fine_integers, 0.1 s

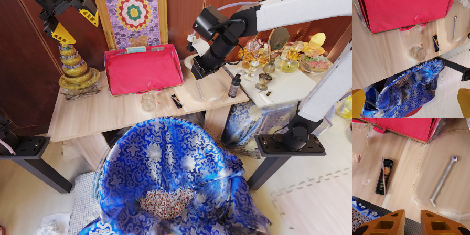R 221 -164 137, 38 31 -87, 60 -80 -2, 14. L 219 198 290, 16 -46 -87, 8 -88 48, 90. Camera -315 -68 500, 67 -2 -75, -2 -100 1
22074,-16381,13668,-27327,-9109,-7071,1365,21946,19775,28986,26394,1562,1803,9020

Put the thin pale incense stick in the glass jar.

21262,-14106,11317,-27292,-9300,-7341,1294,22044,21479,30150,26150,146,2990,9102
